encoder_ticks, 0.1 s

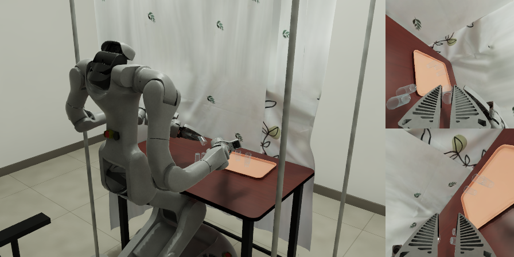R joints -108 -13 8 -117 82 -39 -6, 526 -99 148, 80 53 -28, -1 -45 -89, 43. L joints 86 34 4 -101 -88 53 -8, 525 39 160, 49 -81 -31, -23 -46 86, 25. Camera -930 -1144 890, 72 61 -34, 65 -76 0
822,1899,2136,712,2985,1600,1976,43,3026,2438,2099,904,1045,2652,1957,25

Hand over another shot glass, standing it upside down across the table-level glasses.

913,1820,2114,709,2927,1541,1881,43,3035,2508,2107,787,1130,2658,2014,24
